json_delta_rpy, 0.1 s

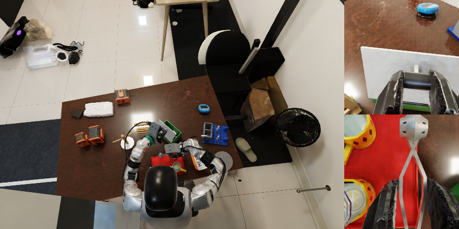R 255 -23 77, -6 63 -78, 100 9 0, 27. L 372 18 152, 64 -65 -41, -71 -71 0, 28. Camera -32 -31 1135, 46 0 -89, -3 -100 -1

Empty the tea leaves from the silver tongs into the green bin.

{"right": {"position": {"x": 5.4, "y": -14.0, "z": 4.6}, "rotation": {"roll": -1.2, "pitch": -1.0, "yaw": -1.1}, "grip": 0.32}, "left": {"grip": 0.28}}
